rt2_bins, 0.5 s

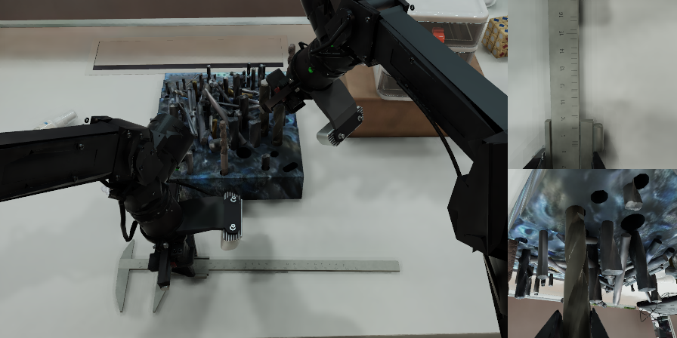R 513 -59 151, 39 40 -83, -70 71 1, 19. L 324 78 14, -3 -30 -95, -100 5 1, 29. Camera -124 13 718, 66 -4 -75, -5 -100 1

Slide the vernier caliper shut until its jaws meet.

0 120 120 142 127 129 128 155 128 128 128 128 128 128 202
